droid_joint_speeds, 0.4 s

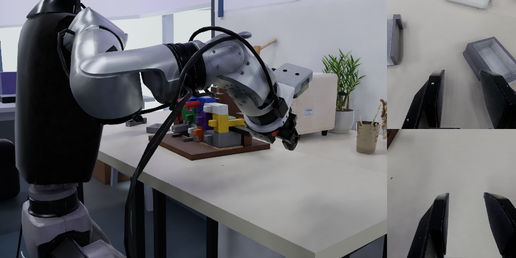R joints 24 -66 -43 -15 61 49 33, 236 -301 98, 74 34 -58, 26 -94 -22, 34. L joints -21 90 -71 1 -107 -33 5, 300 355 37, 88 14 -45, 22 -97 12, 34. Camera -232 -733 236, 55 81 -19, 83 -56 0

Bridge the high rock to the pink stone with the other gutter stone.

[0.00, 0.00, 0.00, 0.00, 0.00, 0.00, 0.00, 0.59, 0.14, -0.08, 0.36, 0.42, -0.04, 0.40, -0.08, 0.59]
